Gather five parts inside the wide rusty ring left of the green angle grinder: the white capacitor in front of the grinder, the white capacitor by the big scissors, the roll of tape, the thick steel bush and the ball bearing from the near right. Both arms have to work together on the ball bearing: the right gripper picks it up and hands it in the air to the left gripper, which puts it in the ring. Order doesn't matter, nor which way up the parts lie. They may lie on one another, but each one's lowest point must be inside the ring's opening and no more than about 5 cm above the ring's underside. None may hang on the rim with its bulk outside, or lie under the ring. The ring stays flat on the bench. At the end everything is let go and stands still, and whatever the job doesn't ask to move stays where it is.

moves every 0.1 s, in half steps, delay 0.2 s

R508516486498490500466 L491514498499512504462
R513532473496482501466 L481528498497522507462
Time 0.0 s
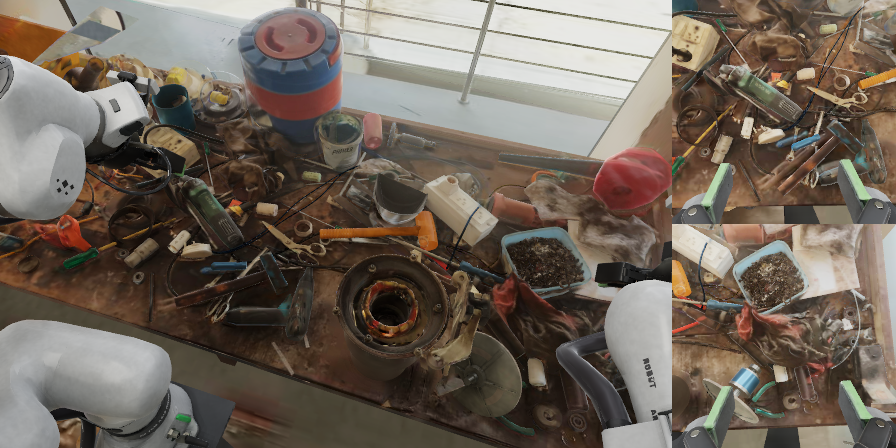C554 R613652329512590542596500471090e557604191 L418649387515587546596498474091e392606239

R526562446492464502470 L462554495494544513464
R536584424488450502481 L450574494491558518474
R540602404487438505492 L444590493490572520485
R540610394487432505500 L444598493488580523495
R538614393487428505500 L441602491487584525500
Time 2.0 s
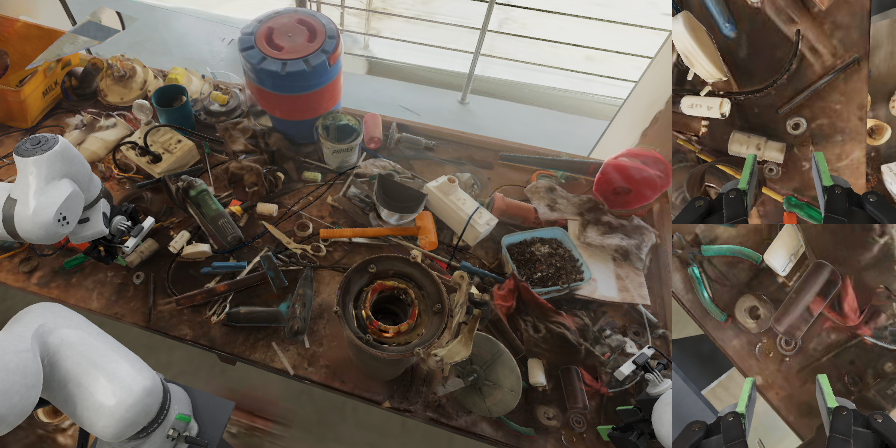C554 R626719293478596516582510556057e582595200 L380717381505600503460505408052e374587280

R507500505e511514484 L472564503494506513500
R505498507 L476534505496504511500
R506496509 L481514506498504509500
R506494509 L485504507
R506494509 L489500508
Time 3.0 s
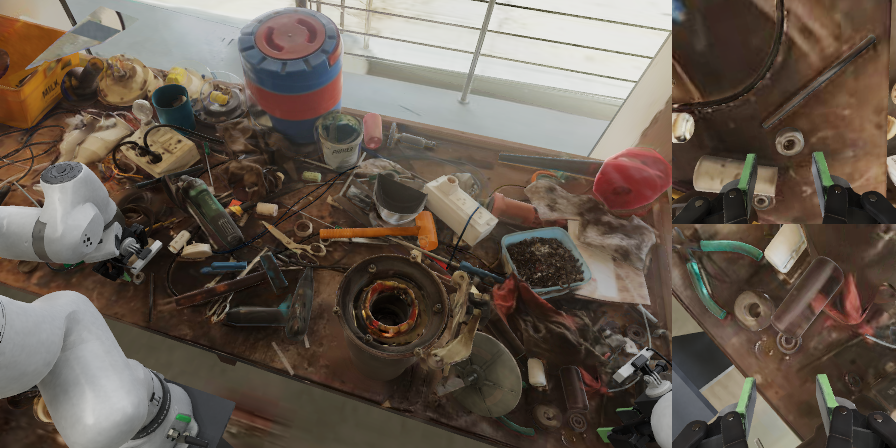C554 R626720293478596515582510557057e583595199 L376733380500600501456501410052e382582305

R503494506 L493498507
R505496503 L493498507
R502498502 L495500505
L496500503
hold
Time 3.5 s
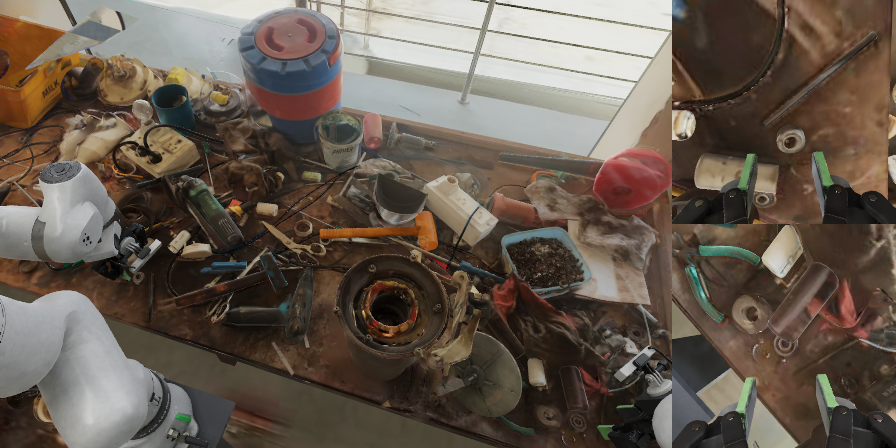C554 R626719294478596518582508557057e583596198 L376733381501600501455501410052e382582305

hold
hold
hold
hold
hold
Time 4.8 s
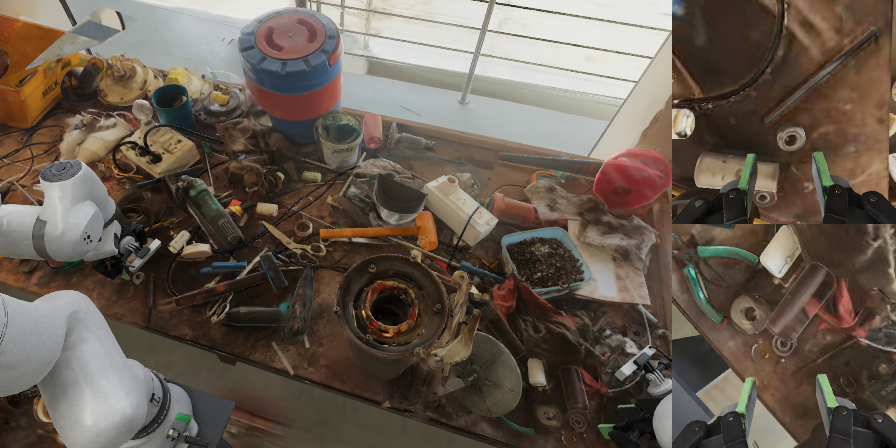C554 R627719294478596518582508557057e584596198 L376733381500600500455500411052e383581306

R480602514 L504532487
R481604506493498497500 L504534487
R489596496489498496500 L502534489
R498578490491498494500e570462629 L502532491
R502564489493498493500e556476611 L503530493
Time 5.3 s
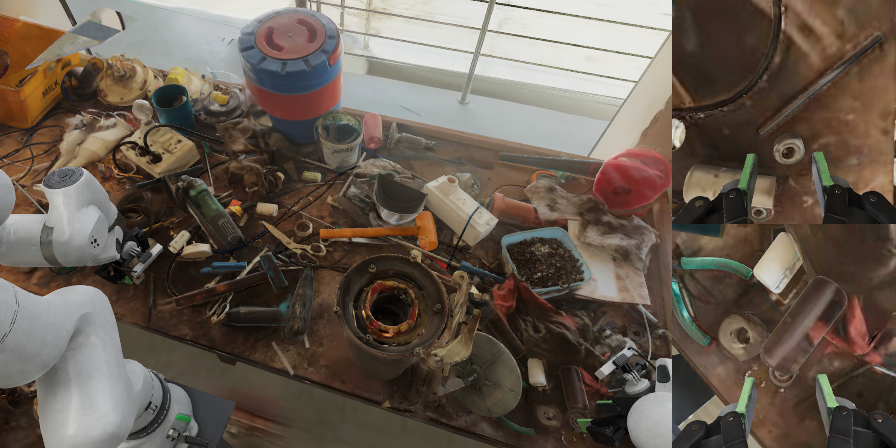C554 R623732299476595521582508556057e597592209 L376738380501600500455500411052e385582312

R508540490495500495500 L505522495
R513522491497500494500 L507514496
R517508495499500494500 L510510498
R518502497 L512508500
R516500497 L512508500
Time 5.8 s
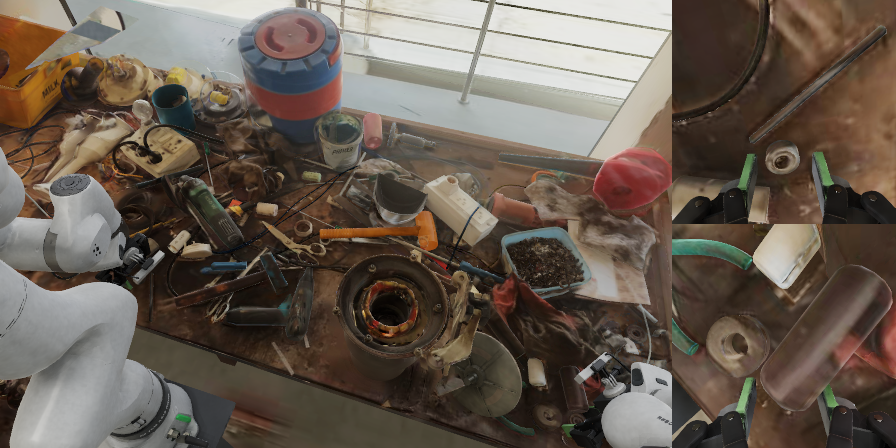C554 R620741299476596517581510557057e607589224 L375741379498600500454499411052e386582317

R516500497 L514506499
R516500497 L514506499
R516500497 L514506499
R514500497 L514506499
R514500497 L514506499
R512500498 L514506499
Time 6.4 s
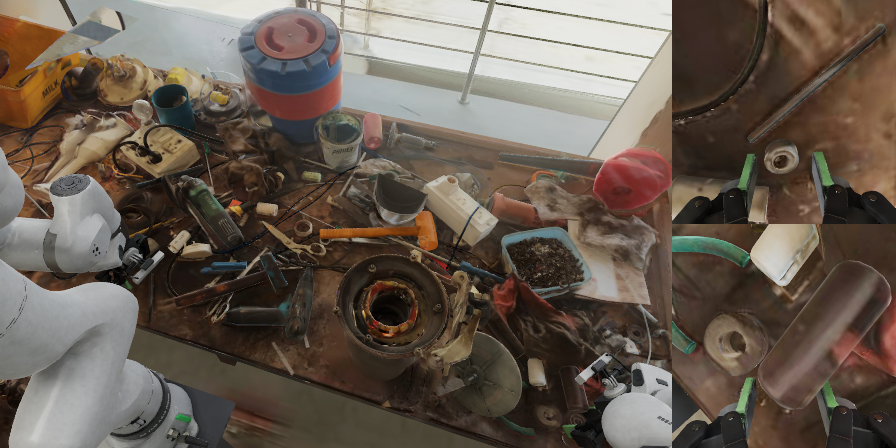C554 R621741298477596517582510557057e607588224 L375741379498600500454499411052e386583317

R509500496 L514506499
R510500498 L512506498
R510500498 L508504498
R510500498 L502504498
R510500498
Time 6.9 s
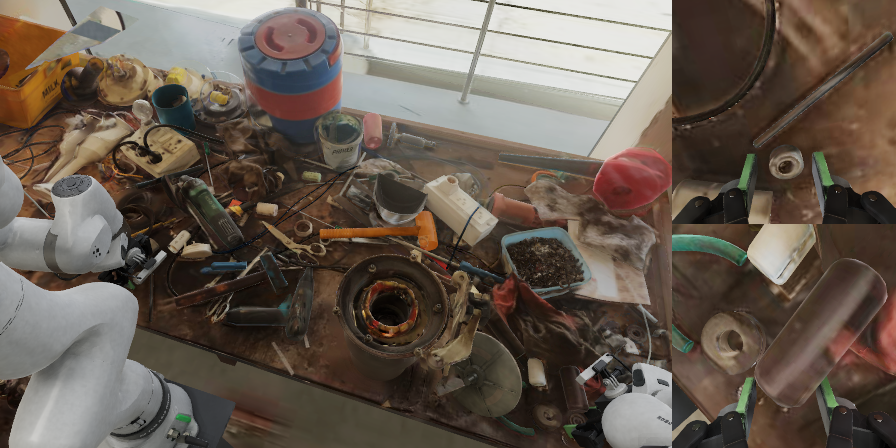C554 R621741298477596517582509557057e607588225 L376742379499600500455500411052e385583317

R508500498
R507500496
R504502497
hold
hold
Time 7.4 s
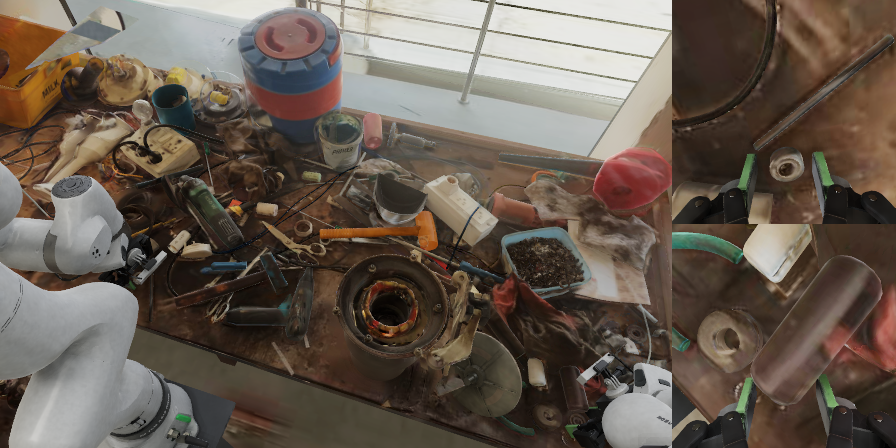C554 R622741298478596517582509557057e606588225 L376742379500600500455500411052e384583317

hold
hold
hold
hold
hold
hold
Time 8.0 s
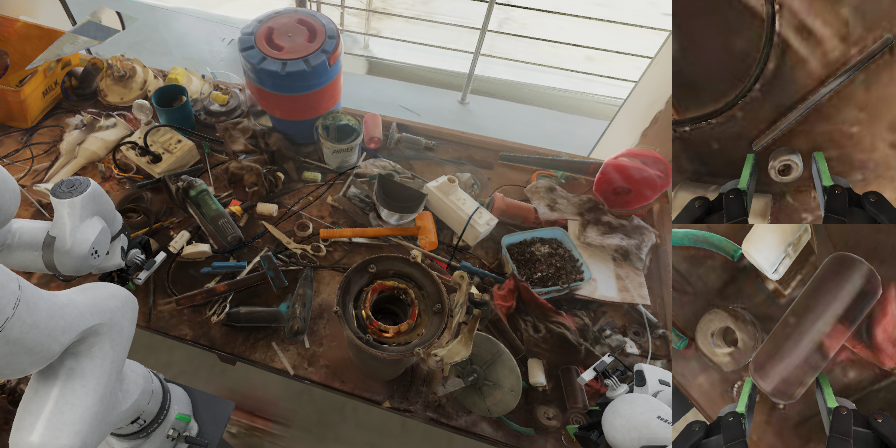C554 R622741298479596517582508557057e606588226 L376742379500600500455500411052e383583317

R498500500500500500460 L500500500500500500460
R498500500500500500460 L500500500500500500460
R498500500500500500460 L500500500500500500460
R498500500500502500460 L500500500500500500461
R498500500500502500466 L500500500500500500471
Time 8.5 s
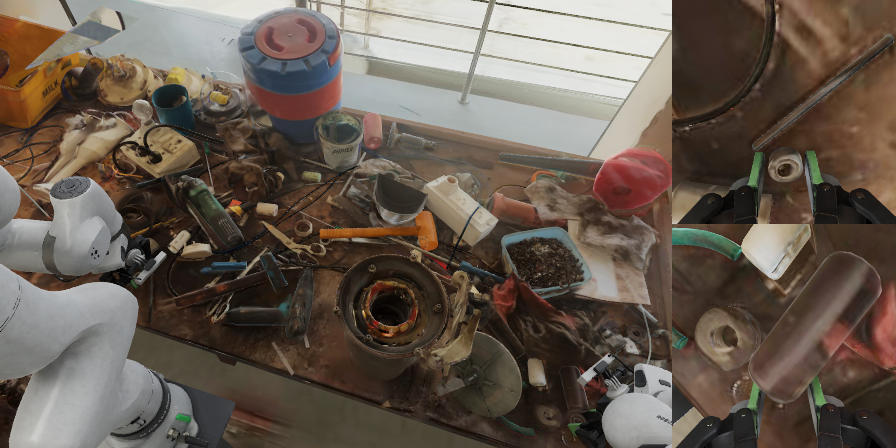C554 R623741298479596517582508557038e606588226 L376742379500600500455500411035e383583317

R498500500500500500466 L500500500500500500471
R498500500500500500466 L500500500500500500471
R496500501
R496500501
R496500501
R496500501
R501476496 L500476500
R506452491 L500454500
R513424485 L493416507499496504490e511480392
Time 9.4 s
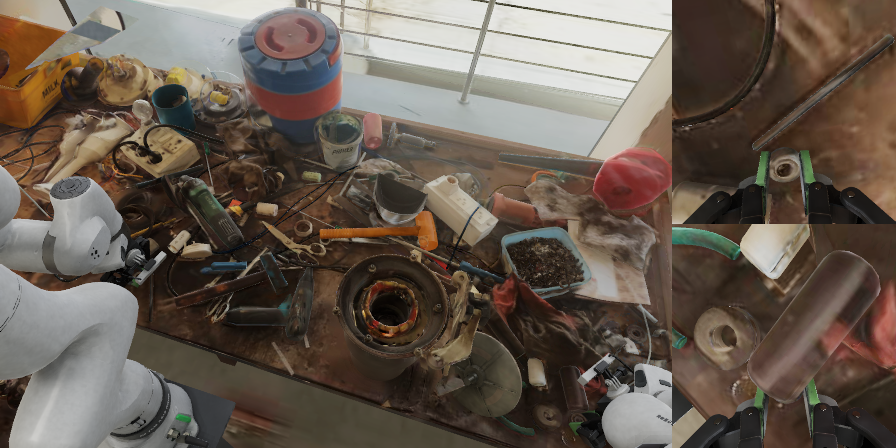C554 R623741298479596517582508557034e605588225 L376742379500600501455501411029e383583316

R517406482 L483386505498492511490e490488347
R520382488505504503490 L462374536497488517490e491490371
R526362489507504503490 L444360578502482520490e497492401
R529332502506504501490e397600327 L421370626505480524490e525490473
R529308513506506501490e415604347 L406394655504480522490
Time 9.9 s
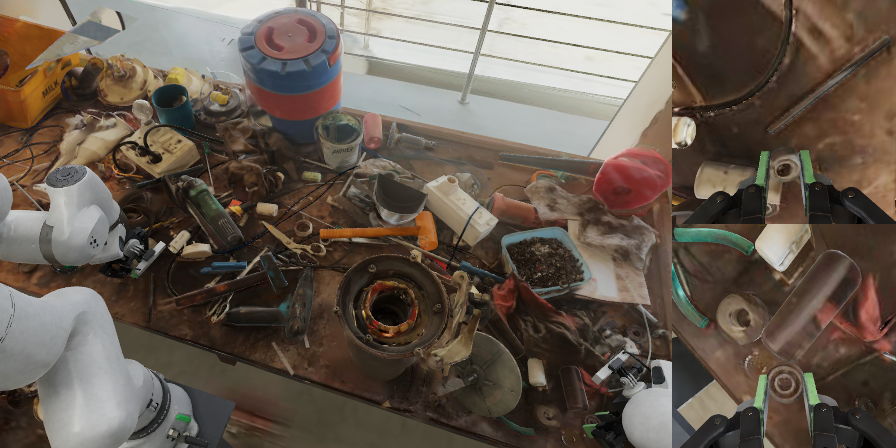C554 R625730295479597514581510558034e593590212 L377734382500600502457501410029e385581310

R518300539501520496490 L426446631497484517490
R508350531499518496490 L450490599493492516490
R500360541491528494490 L444518601490496522490
R491372559484536493490 L435542604491496528490e696558700
R485362589478546490490 L429566604492496530490e657582698
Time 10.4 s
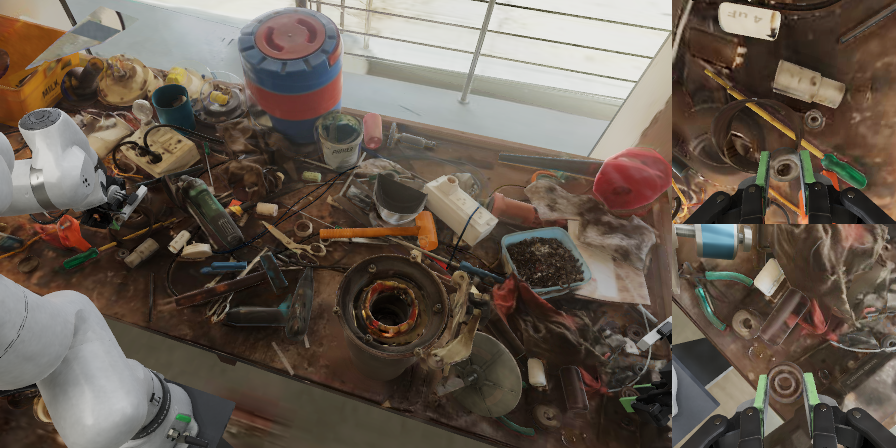C554 R629701301480596518584507554034e582600193 L365717407497600509470507405029e393581314

R480362614475548489490 L446588566488498523490
R478370627473550487490 L464596534487500515490
R479380632471550487490 L480574510489502508490
R481384634469550488490 L491548504493502504490
R485390629469548488490 L496528501
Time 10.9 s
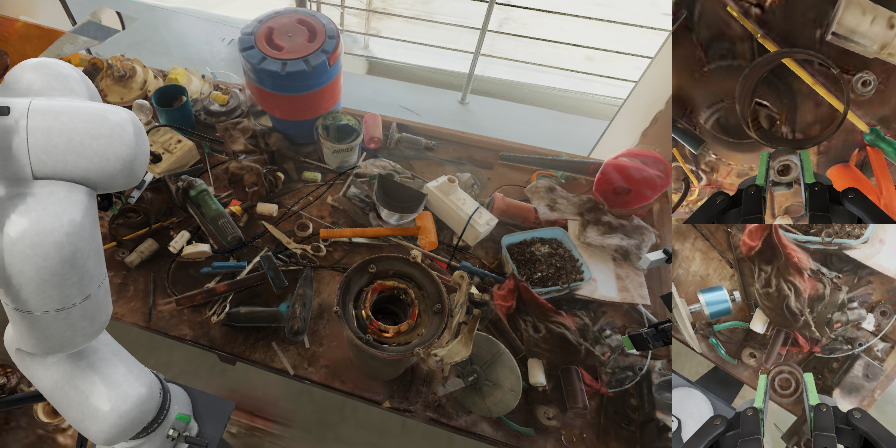C554 R624677321489598517595505531034e584595200 L356725421484598507473502404029e415589339

R488394627469546488490 L502520502
R493414601471540489490 L504518499
R497432578476532490490 L506520497
R503460544480522494490 L507520496
R505476517485516497490 L507522496
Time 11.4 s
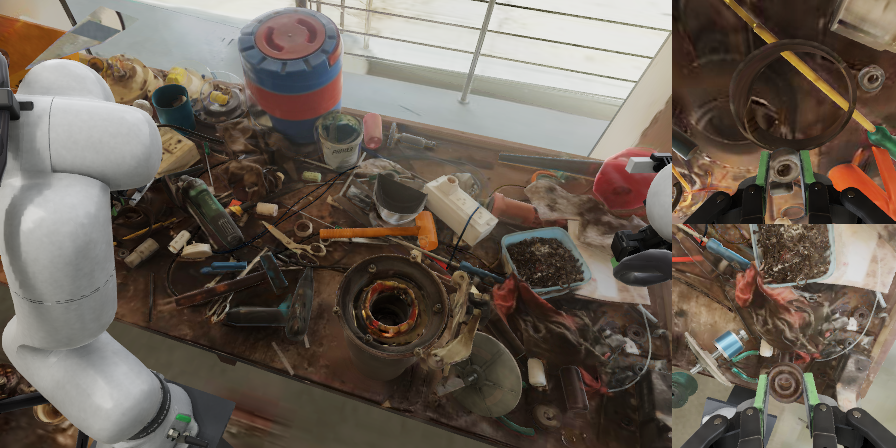C554 R619658344497600507600502506034e585582224 L355727422482598506473501404029e417591343

R504486499489512498490 L507522496
R502488489491510498490 L507522496
R499490486491508498490 L507522496
R499490486492508500490 L507522496
R499490486492506500490 L503518495
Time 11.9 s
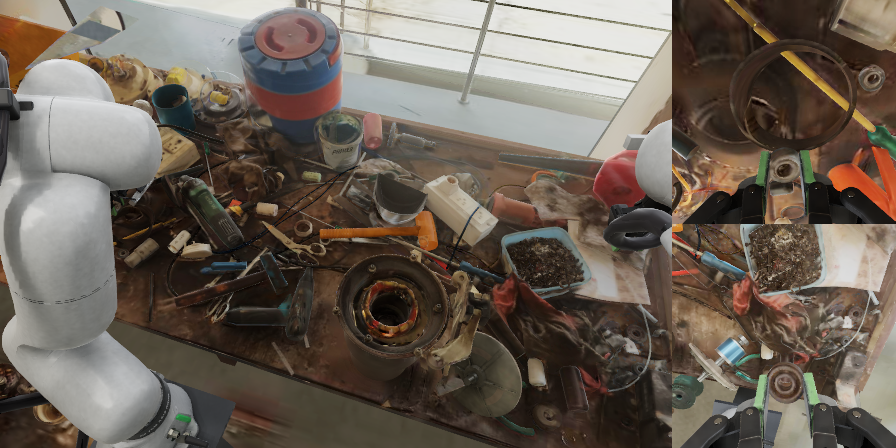C554 R620655350499600504600501500034e584580233 L355727422482598506473501404029e417591343

R500490488493506497490 L502514498
R500492488493506497490 L500508500
R500492488493506497490
R500492488493506497490
R500492488493506497490
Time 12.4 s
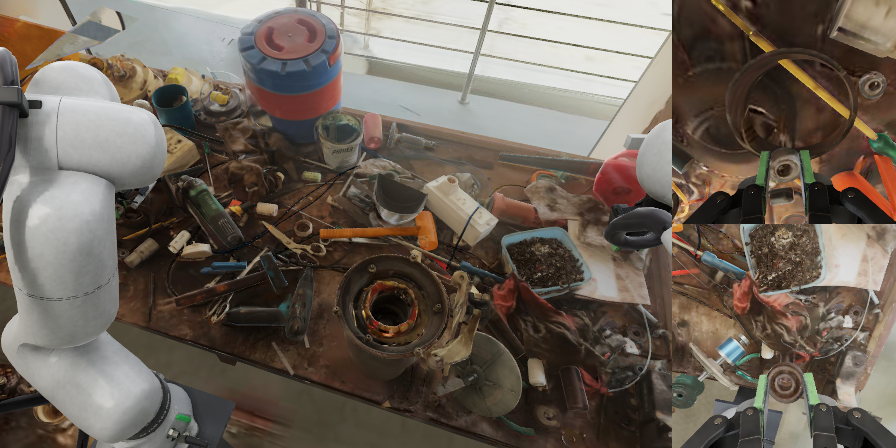C554 R620655350499600503600501500034e584580233 L356730422483598505472500404029e417593344

R500492488493506497490
R500492488493506497490
R502494491495504497490
R505498495
R507500495
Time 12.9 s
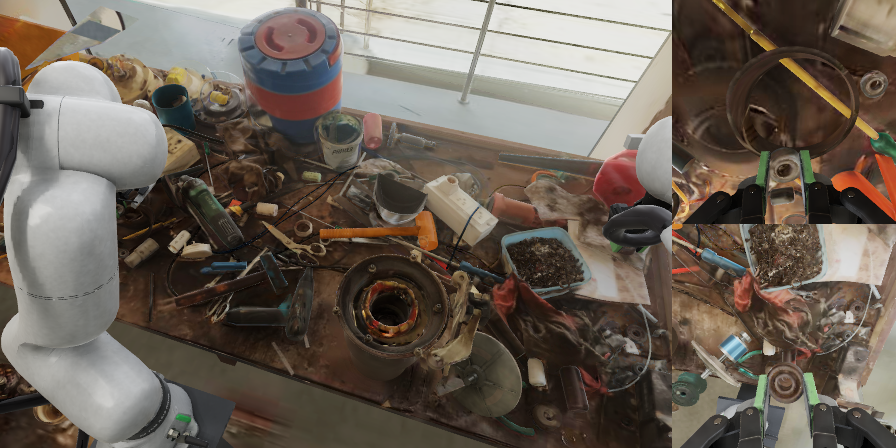C554 R619654349499600502600501498034e584580233 L355730422483598505472500404029e417593345

R509500494
R509500494
R509500496
R509500496
R509500496
R509500496
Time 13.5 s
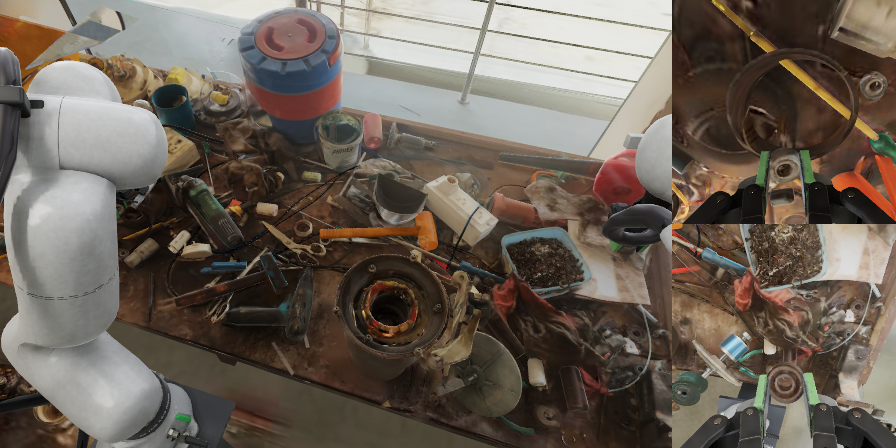C554 R619654349499600501600501498034e584580233 L356730422483598505472500404029e417593345

R509500494
R507500496
R506500497
R504502499
R504502499
R506502499 L497516496
R506502499 L496534493
R506500499 L496550493
R504500499 L493560497
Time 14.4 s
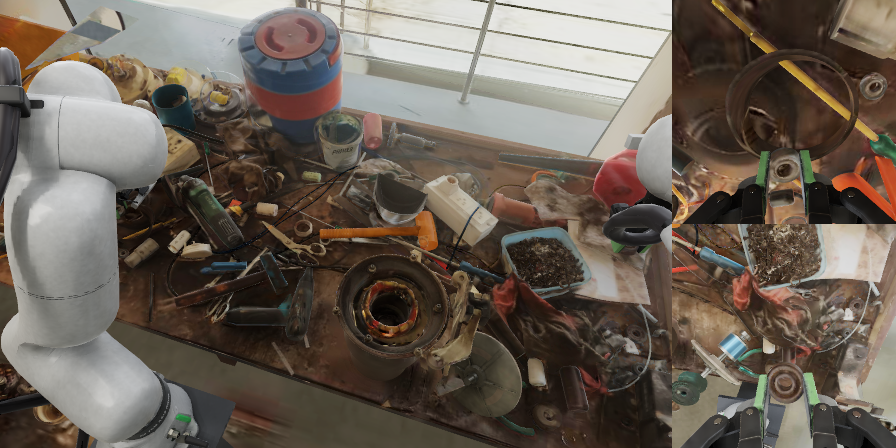C554 R619654348499600501600501497034e584580233 L356730421484599504472500404029e417593345

R504500499 L490556502
R504500499 L491550506503502506490e486524533
R504500499 L489530508503502506514e488516521
R504502499 L489514508505502505508
R504502499 L489500508505500505508
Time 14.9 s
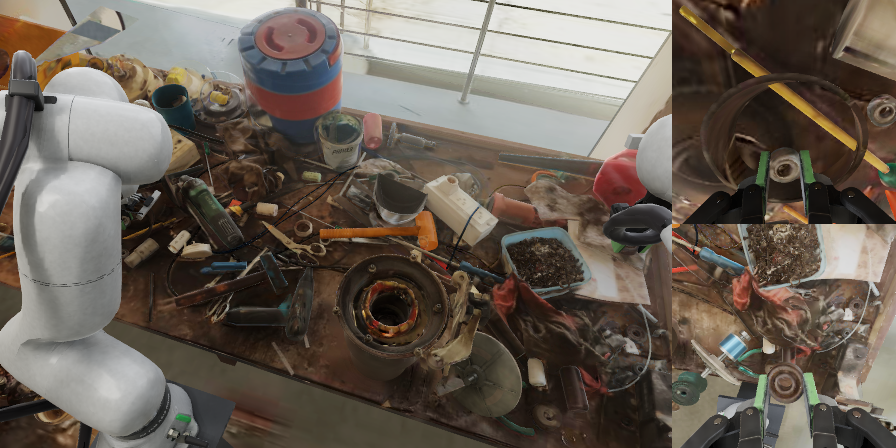C554 R619654348500600501600500497034e584580233 L356740420485599503472498404029e416597351

L493496507505502505500
L495496507505502503500
L495496507
L495496505
L495496505
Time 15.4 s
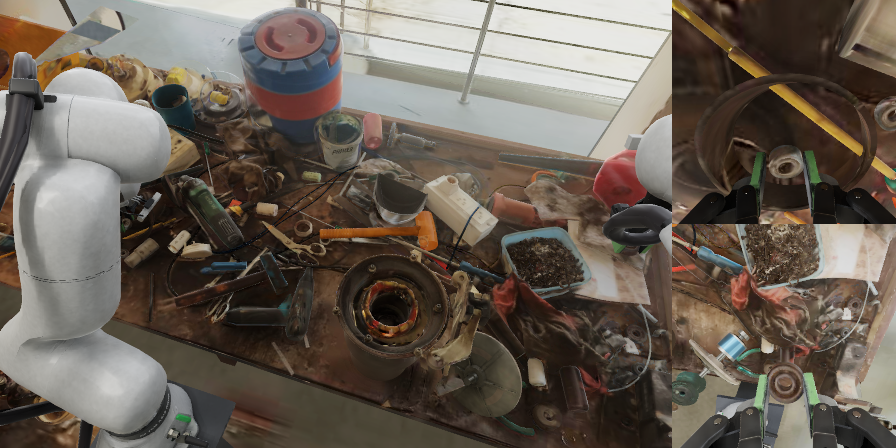C554 R619654348500600500600500497034e584580233 L356742420485599503472499404037e415598352

L497496505
L497496505503502506500
L497496505503502506500
R480488514500504508490 L496472503503502506500
R460476526499508515490 L496448503
R421460552498518529490 L502408502496496493500
R388450575497524539490 L514374497488490478500
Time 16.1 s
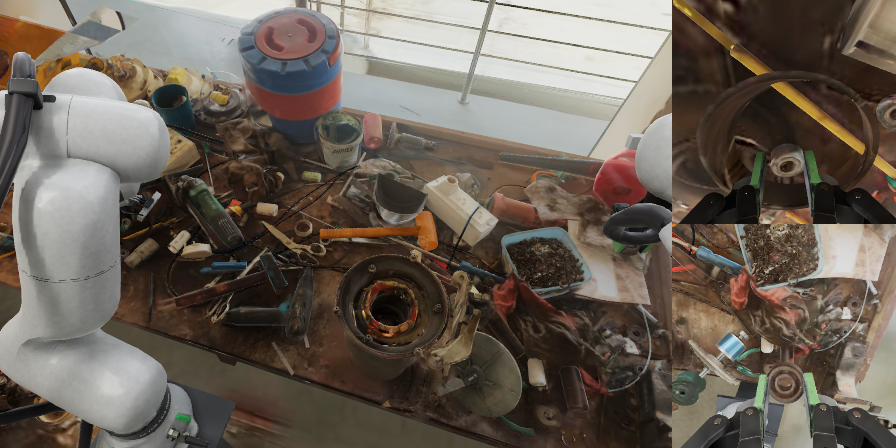C554 R619653349500600500600500496034e584580235 L355741421485599503472499404037e415597351

R359452593495528550490 L533346493476482462500
R347458601494532554490 L547328491470478453500
R340474601493534558490 L569328489468476451514e450460441
R340486597493538560490 L581338486464476452514e458476463
R336498589492540563490 L597356485463476454518
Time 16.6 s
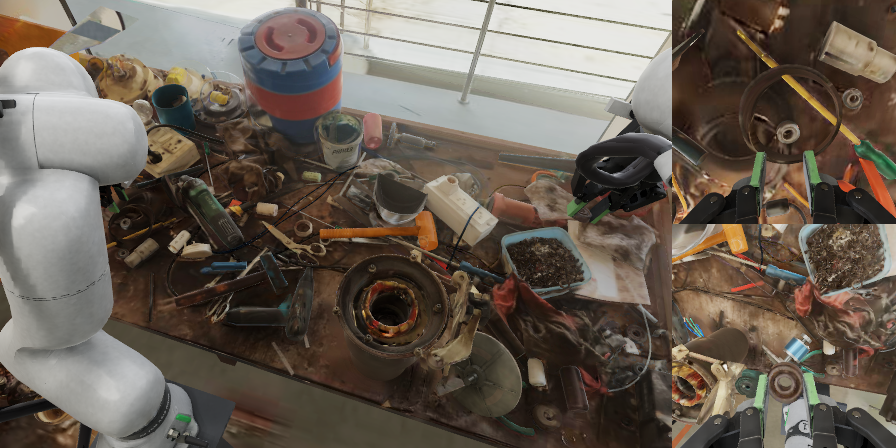C554 R597645361473596501594526480034e583578244 L360719421505599491477493403038e411591343

R335504581492542565490 L608372487461476457508
R334506579496542562490 L621388493461474457506
R333510575497542558490 L629396495461474457500
R331514566496540554490 L628404497461476457500
R330516560496540552490 L626408498459476459500
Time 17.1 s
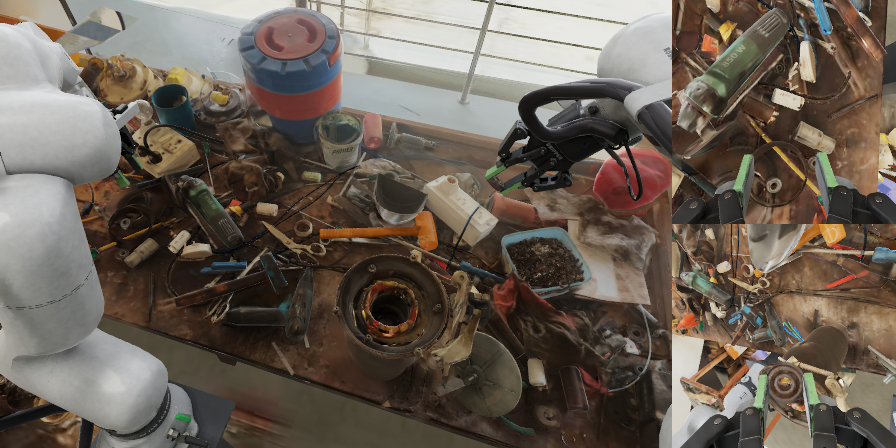C554 R564645377439579507570558459034e581578255 L382692419541587474484478404058e406588339

R330516556495538548490 L624412498460476461500
R333516553495536546490 L624412498460476463500
R335516553495538546490 L627414495460478463500
R337518552493540548490 L629416493460478463500
R341520553493540548490 L632420488458478461500
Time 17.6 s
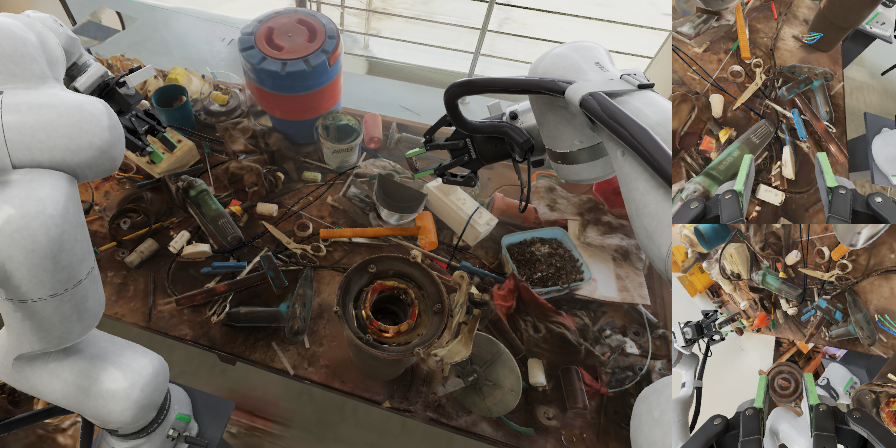C554 R530646389419556519539575446034e577579261 L409672418570562464486463408057e406590342

R345524553493540548490 L637426483457476459500e494488479
R352526556495540548490 L642436474455476456500e496482468
R354528557493542546490 L646440463452474454500
R370528556494534534490 L638450455452474454500
R383524556496524519490 L632460448452474454500
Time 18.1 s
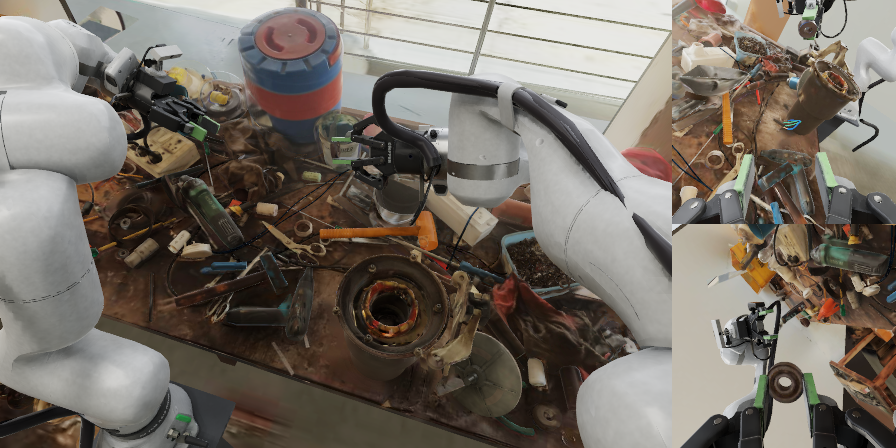C554 R495647397410526536499579439034e569580268 L437657418588529463482449416057e406590341

R413518554497516507490 L606476449464482470500
R435512552498514500490 L586492451473488487500
R469510541499512496490 L552500463482492500500
R494510530499512496490 L530502478485494507500
R509512523499512496490 L513506485487494509500
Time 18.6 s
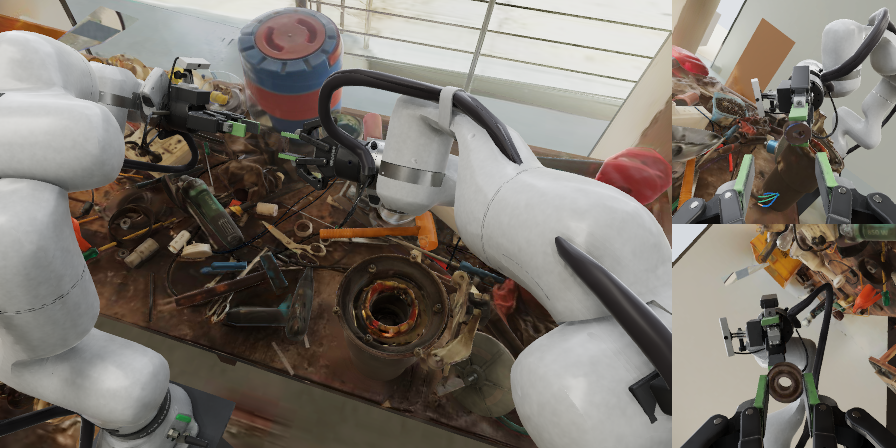C554 R472649403411515542484576438034e560584277 L458650413595499469474441424057e408588338

R516512517499512496490 L508510490487494509500
R517512513499510496490 L509514492488494511500
R517512513499510496490 L509516492488494511500
R516514511499510496490 L509516492488494511500
R516514511499510496490 L509514492490494510500
